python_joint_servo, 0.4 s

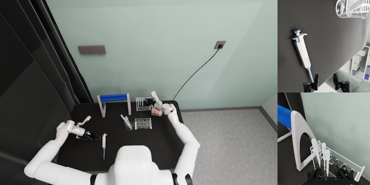R joints 65 33 -64 -60 58 17 23, 695 -102 216, 67 65 -35, 70 -72 0, 23. L joints -110 73 132 -81 -98 68 -45, 358 325 142, -5 -70 -71, -2 -71 71, 35. Camera -87 -31 1228, 66 0 -75, -2 -100 -1
right.servo_j([1.135, 0.584, -1.121, -1.040, 1.006, 0.297, 0.401])
right.gripper.move(0.023)
left.servo_j([-1.921, 1.279, 2.298, -1.416, -1.715, 1.188, -0.783])
left.gripper.move(0.035)

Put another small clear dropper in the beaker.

right.servo_j([1.137, 0.576, -1.118, -1.035, 1.006, 0.296, 0.400])
right.gripper.move(0.024)
left.gripper.move(0.036)
